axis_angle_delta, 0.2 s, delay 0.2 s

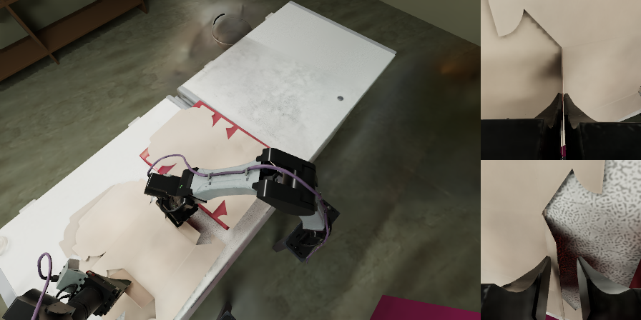R 323 52 26, 23 36 -90, 6 -93 -36, 30. L 298 274 41, 29 -37 -88, 11 -90 42, 2. Camera 90 18 777, 29 -31 -91, -72 -69 0

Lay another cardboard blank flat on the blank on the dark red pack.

right position: 0.1 1.0 1.6; rotation: 0.85 -0.46 0.26 4.3; gripper: 0.0
left position: -0.1 0.1 0.1; rotation: 0.25 0.77 0.58 0.4; gripper: 0.0
